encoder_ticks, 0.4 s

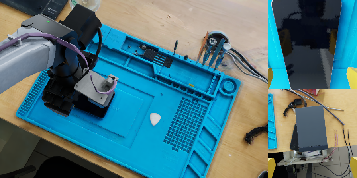R joints -12 77 99 -84 -6 -11, 274 -296 311, 47 1 -88, 1 -100 -1, 93. L joints 1 106 71 -55 0 84, 326 259 42, -1 0 -100, -99 -12 1, 92. Camera 161 -13 783, 29 20 -94, 51 -86 -2
1913,2922,3170,1093,1977,1928,93,2054,3255,2855,1418,2045,3000,92

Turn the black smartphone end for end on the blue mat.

1913,2922,3170,1093,1977,1928,93,2056,3285,2816,1489,2050,2999,93
